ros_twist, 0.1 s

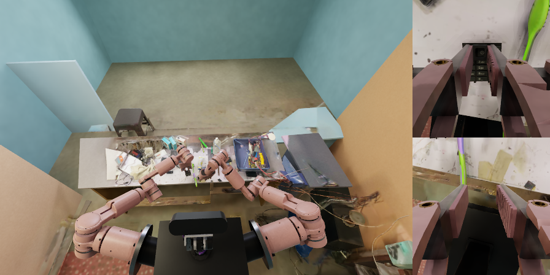R 384 -9 97, 21 18 -96, 21 -97 -14, 29. L 492 106 21, 8 -1 -100, 24 -97 3, 15. Camera -118 -22 1187, 62 -2 -79, -4 -100 -1

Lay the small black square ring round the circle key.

right_twist: {linear: {x: 0.000, y: 0.000, z: 0.000}, angular: {x: 0.00, y: 0.00, z: 0.00}}
right_gripper: {position: 0.030}
left_twist: {linear: {x: 0.003, y: 0.001, z: 0.004}, angular: {x: 0.00, y: 0.03, z: -0.05}}
left_gripper: {position: 0.000}
